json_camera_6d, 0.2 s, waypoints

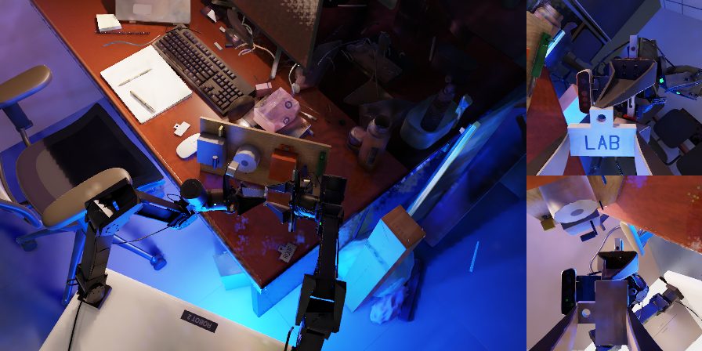R 16 53 1205, -85 -20 49, -5 96 29, 44. L -2 57 1213, 99 -8 -12, -9 28 -95, 55. Camera 1244, 0 -51 -86
{"right": {"position": [0.016, 0.053, 1.205], "rotation": [0.529, -0.218, 0.820, -0.053, 0.956, 0.289], "gripper": 0.044}, "left": {"position": [-0.002, 0.057, 1.213], "rotation": [-0.113, -0.955, -0.273, -0.093, 0.284, -0.954], "gripper": 0.055}}

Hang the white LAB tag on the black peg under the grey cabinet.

{"right": {"position": [0.016, 0.054, 1.205], "rotation": [0.530, -0.218, 0.820, -0.053, 0.956, 0.289], "gripper": 0.004}, "left": {"position": [-0.002, 0.057, 1.213], "rotation": [-0.113, -0.955, -0.273, -0.094, 0.284, -0.954], "gripper": 0.014}}
